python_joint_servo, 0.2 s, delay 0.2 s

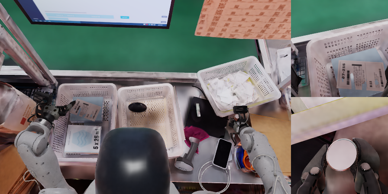R joints -63 -10 42 -81 -9 -4 14, 465 -537 49, 70 4 -71, 6 -100 0, 30. L joints 82 -83 -124 -126 50 -32 -62, 460 357 307, 93 -24 -26, -25 -97 0, 121. Camera 42 -32 1259, 41 0 -91, 3 -100 1
right.servo_j([-1.100, -0.167, 0.727, -1.407, -0.152, -0.069, 0.245])
right.gripper.move(0.030)
left.servo_j([1.439, -1.455, -2.166, -2.194, 0.879, -0.567, -1.088])
left.gripper.move(0.121)

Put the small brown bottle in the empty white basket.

right.servo_j([-1.104, -0.152, 0.728, -1.425, -0.143, -0.062, 0.245])
right.gripper.move(0.000)
